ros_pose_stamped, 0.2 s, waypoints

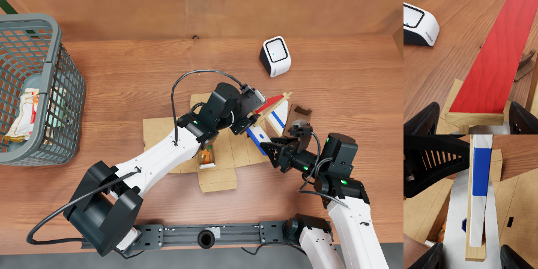R 249 -170 145, 59 67 -46, 43 -74 -52, 44. L 348 -123 171, 44 -73 -53, -86 -51 -2, 53. Camera 60 30 793, 33 -1 -95, -3 -100 0
right_pose: {position: {x: 0.2489, y: -0.1705, z: 0.1451}, orientation: {x: -0.849, y: -0.093, z: -0.385, w: 0.351}}
right_gripper: {position: 0.0443}
left_pose: {position: {x: 0.3480, y: -0.1226, z: 0.1711}, orientation: {x: 0.756, y: -0.439, z: 0.426, w: 0.234}}
left_gripper: {position: 0.0527}

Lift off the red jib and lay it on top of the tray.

right_pose: {position: {x: 0.2491, y: -0.1707, z: 0.1450}, orientation: {x: -0.849, y: -0.093, z: -0.385, w: 0.350}}
right_gripper: {position: 0.0000}
left_pose: {position: {x: 0.3479, y: -0.1226, z: 0.1713}, orientation: {x: 0.757, y: -0.440, z: 0.424, w: 0.231}}
left_gripper: {position: 0.0372}
